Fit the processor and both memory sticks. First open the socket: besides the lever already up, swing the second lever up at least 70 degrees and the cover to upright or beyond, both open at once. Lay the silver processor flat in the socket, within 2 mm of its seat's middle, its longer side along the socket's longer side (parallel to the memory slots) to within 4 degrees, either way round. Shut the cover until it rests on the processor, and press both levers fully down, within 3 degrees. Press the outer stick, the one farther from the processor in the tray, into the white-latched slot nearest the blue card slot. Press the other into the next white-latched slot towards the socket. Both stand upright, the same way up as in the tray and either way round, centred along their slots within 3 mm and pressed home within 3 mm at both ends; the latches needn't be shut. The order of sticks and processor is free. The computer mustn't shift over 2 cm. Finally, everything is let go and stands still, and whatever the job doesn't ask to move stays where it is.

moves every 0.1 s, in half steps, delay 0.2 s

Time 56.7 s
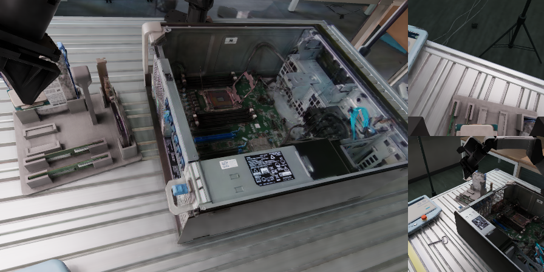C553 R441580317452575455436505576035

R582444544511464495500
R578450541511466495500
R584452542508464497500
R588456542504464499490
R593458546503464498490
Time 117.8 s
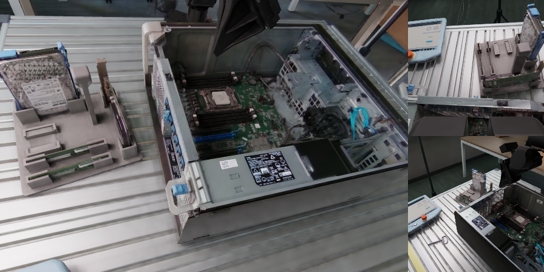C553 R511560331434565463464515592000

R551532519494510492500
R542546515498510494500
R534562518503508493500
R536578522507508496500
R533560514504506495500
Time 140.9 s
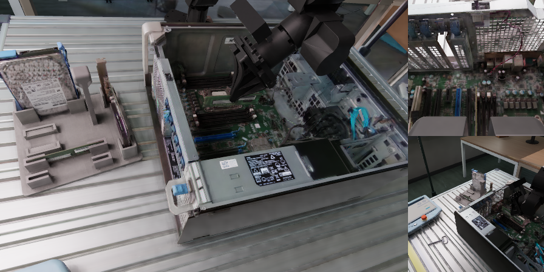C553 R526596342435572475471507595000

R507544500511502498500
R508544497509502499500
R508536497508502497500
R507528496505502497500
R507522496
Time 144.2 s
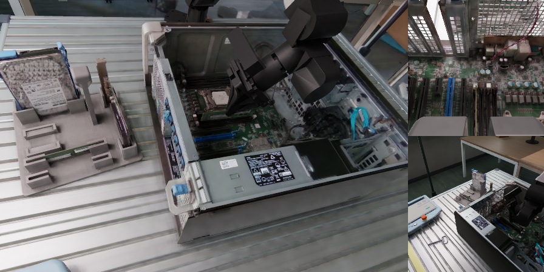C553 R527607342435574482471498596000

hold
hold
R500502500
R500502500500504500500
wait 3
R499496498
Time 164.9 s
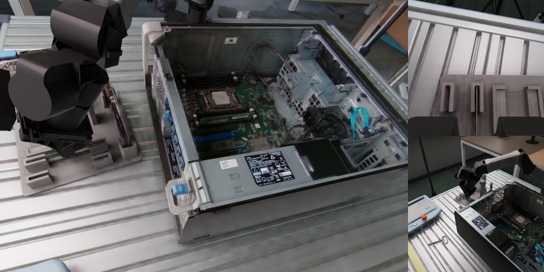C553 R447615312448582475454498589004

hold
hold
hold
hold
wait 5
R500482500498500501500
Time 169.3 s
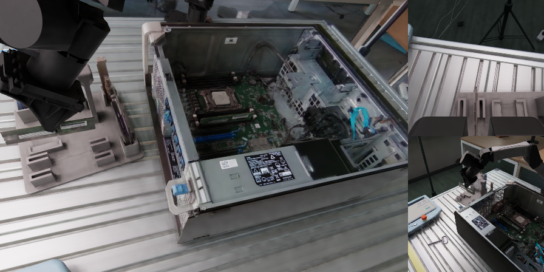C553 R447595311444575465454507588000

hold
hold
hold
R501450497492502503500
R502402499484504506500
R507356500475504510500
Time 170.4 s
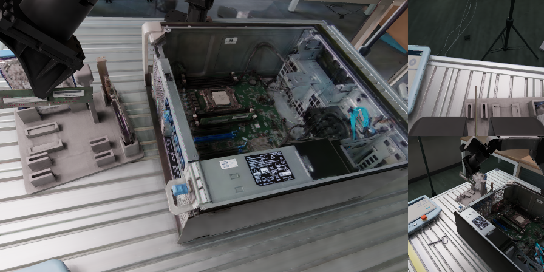C553 R449574313440568458454514588000

R576432526492510498500
R573446530495510496500
R546460518494510499500
R546466515493510497500
R557470520496512498500
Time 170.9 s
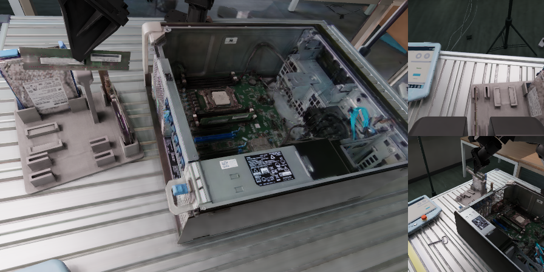C553 R464562320441569458456515588000

R571468527498512497500
R557464513492510498500
R553466510489510498500
R557472517492512498500
R567480528498512497500
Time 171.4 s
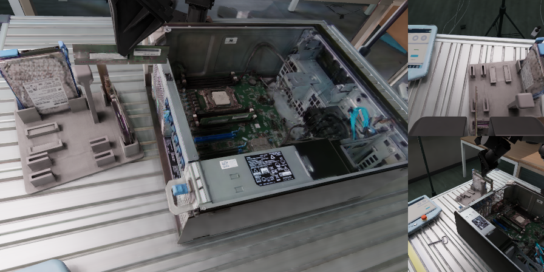C553 R477561325442573464458511590000

R555482514493510497500
R557484510491510497500
R560486518491510497500
R568490529495512496500
R555494521496510498500
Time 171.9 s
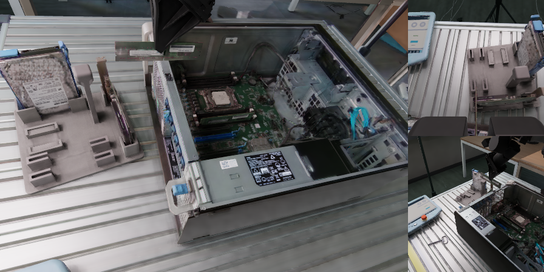C553 R489561330443575468461510592000

R557502517493510497500
R559508520492512498500
R569510531491512497500
R556502523491510497500
R552510520492510496500
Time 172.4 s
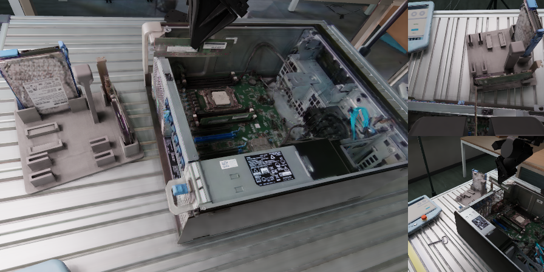C553 R503561335444576468464512593000

R552524523495512496500
R559536530498512497500
R549528520498510497500
R537538516501510497500
R530554516502510499500
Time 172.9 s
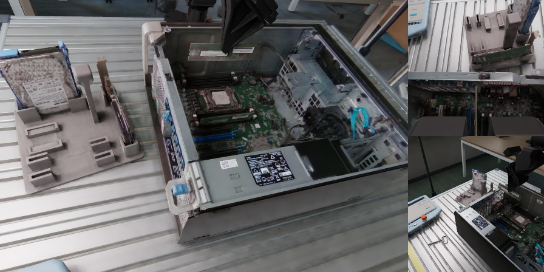C553 R516566341445577469466514593000

R531572518506508498500
R529554512504506499500
R522556507504506499500
R517568503504506499500
R516590509510504501500
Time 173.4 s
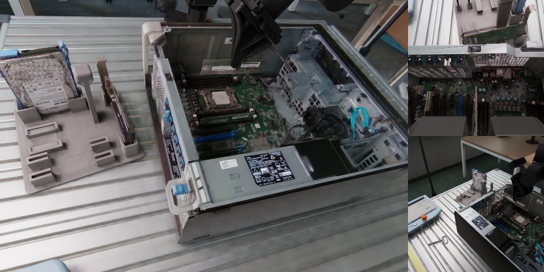C553 R522576345444579473469510595000

R513570508510504501500
R514570507506504498500
R514574503
R513582508
R513568508
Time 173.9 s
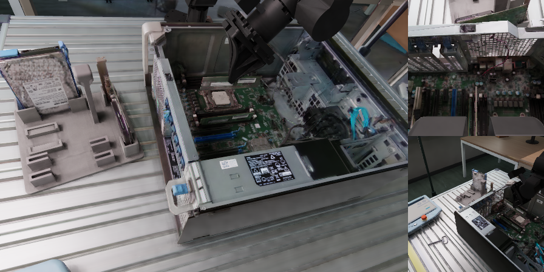C553 R524588346444579476471509595000

R511554505
R509550503507502500500
R508546502510502501500
R507546500510502501500
R507552500511502502500
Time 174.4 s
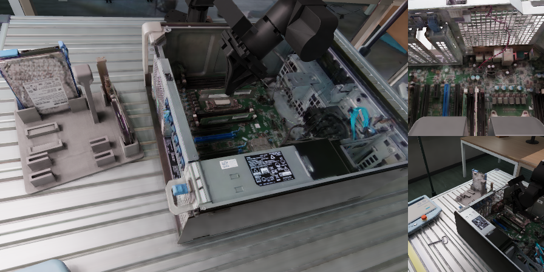C553 R524596347444580476472509596000

R507552500513502501500
R507552500513500501500
R507550500513500501500
R506542498511500502500
R504538499508500502500
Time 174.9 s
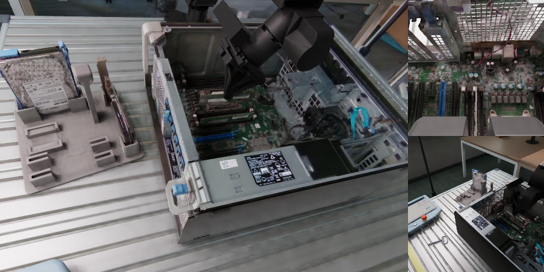C553 R525600348444580479472506596000

R506532498508500502500
R504528499507500500500
R504528499508500502500
R504528499508500502500
R504524499
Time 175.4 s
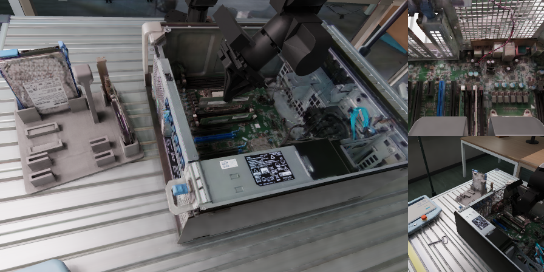C553 R525601347444580480472504596000

R505510497
R504498495
R504494495
R504496495
R502496496
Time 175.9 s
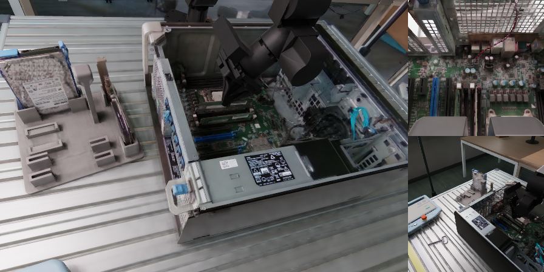C553 R525605348443581483472500596000

hold
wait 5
R500506500502500496500
R500512500504500492500
R500518500508500487500
R500516500508498490500
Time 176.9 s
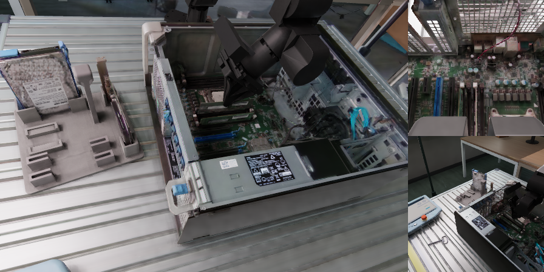C553 R526605347444581483472501596000

R496512498506498494500
R494504494
R493502493
R493500493
R491500494
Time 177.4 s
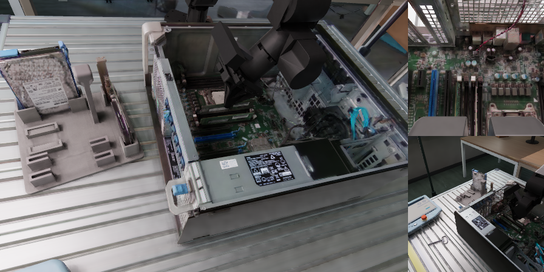C553 R527607348447584486471498596000

R492500496
R495500496
hold
hold
hold
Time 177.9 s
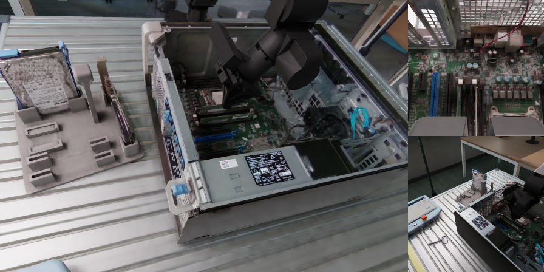C553 R526607347448584485471499596000

hold
R501502497
hold
hold
hold
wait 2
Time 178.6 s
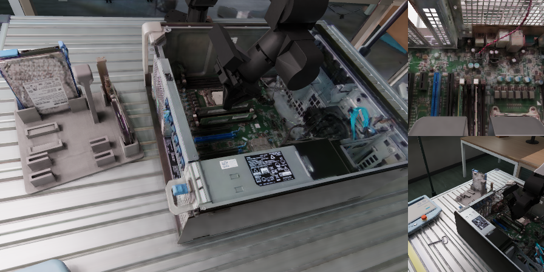C553 R526607347448584485471499596000

R500506500
R500510500500502500500
R500510500
R499508503
R501506502
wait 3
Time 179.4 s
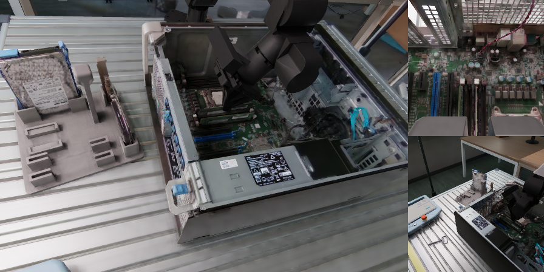C553 R526608347448584486471498596000

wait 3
R499502503
R499502503
R499502503
R499502503
R499502503
R499502503
R499502503
R499502503
R499502503
hold
hold
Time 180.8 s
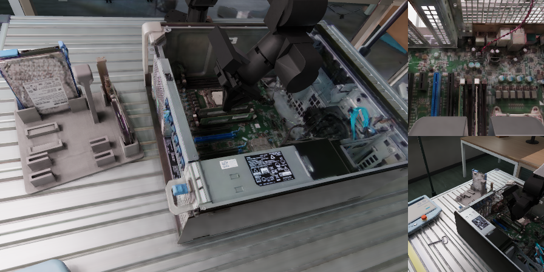C553 R526608347448584485472499596000

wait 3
R497504502502498503500
R493506500
R494506499
R496504501
R496502501
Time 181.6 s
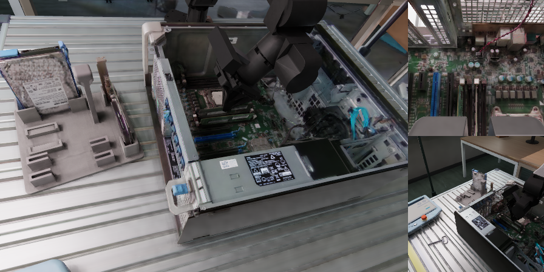C553 R526608347448584486472499596000

R496502501
R494502499
R494502499
R496500501
R496498501
R496498501
hold
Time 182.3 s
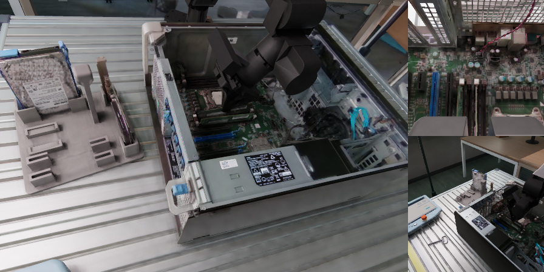C553 R526609347447584486471498596000

hold
R497502499
R498508501501500502500
R498512501
R498516501504500502500
R501512502
R500510500
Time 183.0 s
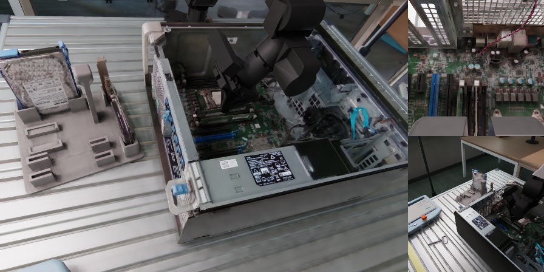C553 R525610347446583486471497596000

R500508500
R500508500
R500508500
R500508500
R500508500
R500508500
R500508500503500501516
R500508500503500501516
R500506500502500499513
R502494496
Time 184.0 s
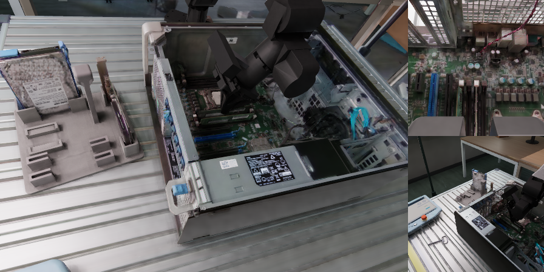C553 R525611347446583487471496595011

R502490496
R503490498
R503490498
R503490498
R503466493489500495500
R505440489483500492500
R507412493482502488505
R509392499483502485505
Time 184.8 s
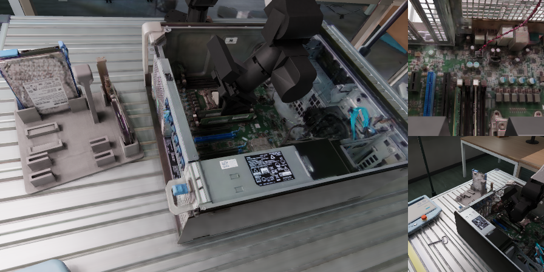C553 R525612347446583487470495595016

R512380511494502477519
R516370516503502469515
R521366520507502464520
R524368522506500462512
R527408511500498471507
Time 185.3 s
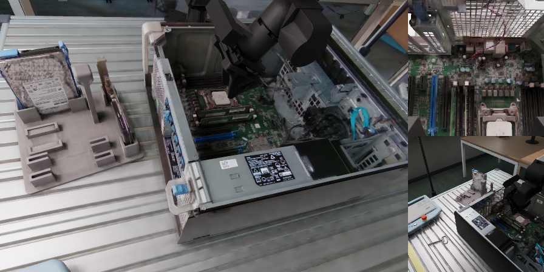C553 R525593351453588491472495596041

R524446500495498479500
R519474499497498488500
R511482502497500492500
R507482500497500495500
R507480500497500495500
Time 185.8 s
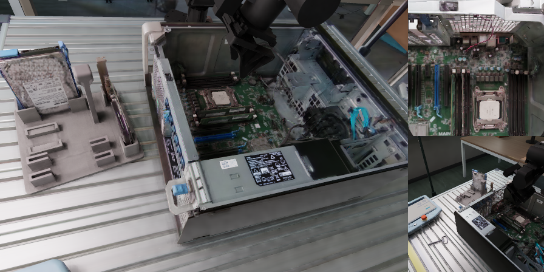C553 R527582353464593494472496596051

R504482499
R503484501
R500488500
R500490500
R500494500
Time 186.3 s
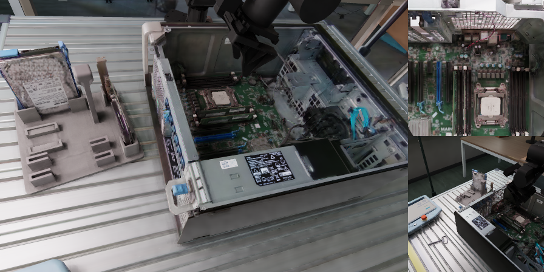C553 R528580353467594493472497596051

hold
hold
hold
hold
hold
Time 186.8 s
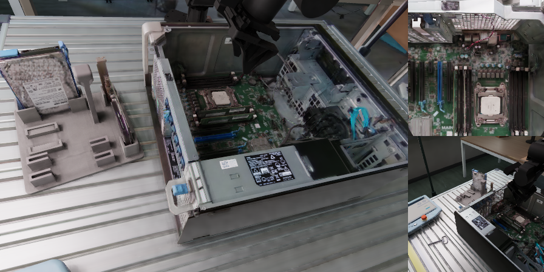C553 R528579353467594492472498596051

hold
hold
hold
hold
hold
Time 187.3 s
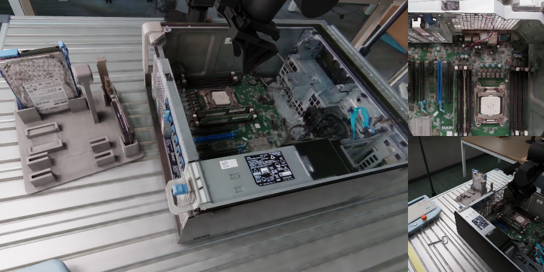C553 R528579353467594492472498596051

hold
hold
hold
hold
hold
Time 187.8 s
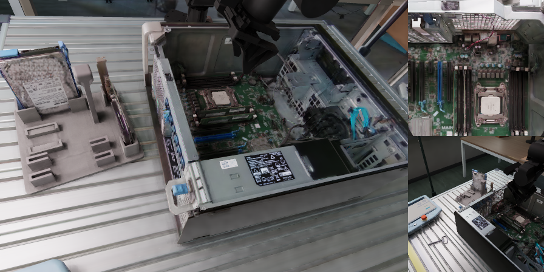C553 R528579353467594492472498596051

done
